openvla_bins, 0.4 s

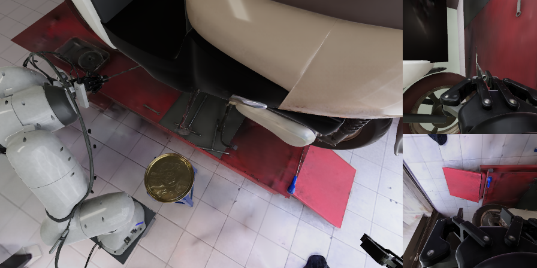R 467 296 489, 25 -3 97, -85 -49 20, 89. L -512 -295 1008, 65 -45 62, -23 66 72, 16. Camera 1296, 0 -39 -92

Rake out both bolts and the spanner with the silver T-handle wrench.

128 128 128 128 128 128 255 136 124 144 140 132 123 0
